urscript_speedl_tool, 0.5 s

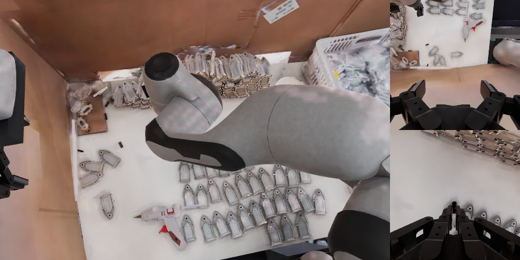R -61 795 284, 1 100 -1, 89 -1 46, 6. L -253 390 98, -1 100 -4, 19 -4 -98, 85. Camera 901, 0 95 32, 100 0 0

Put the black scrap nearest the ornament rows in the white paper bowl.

speedl(in_tool([-0.035, 0.196, 0.001, -0.01, 0.06, 1.07]), a=5) # right
rq_move(255) # right
speedl(in_tool([0.000, 0.000, 0.000, 0.00, 0.00, 0.00]), a=5) # left
rq_move(0) # left
